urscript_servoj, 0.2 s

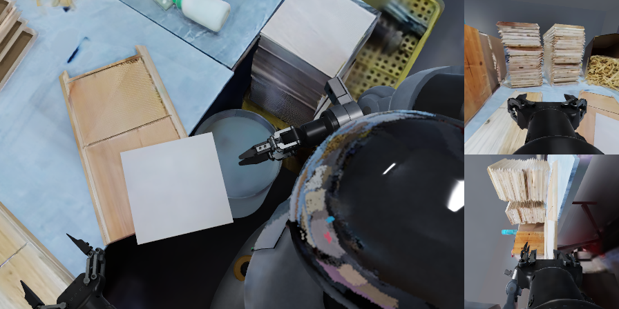R joints -102 45 15 94 95 -20 -53, 232 -152 52, 61 79 0, 0 0 -100, 46. L joints 98 -80 -34 -128 -9 13 8, 420 195 154, 95 -18 -25, -18 -98 1, 103. Camera 100 111 1137, 14 -23 -96, -85 -52 0
servoj([-1.7781, 0.7820, 0.2681, 1.6359, 1.6575, -0.3510, -0.9315]) # right
rq_move(142) # right
servoj([1.7083, -1.3982, -0.5950, -2.2367, -0.1598, 0.2320, 0.1314]) # left
rq_move(0) # left

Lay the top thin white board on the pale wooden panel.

halt
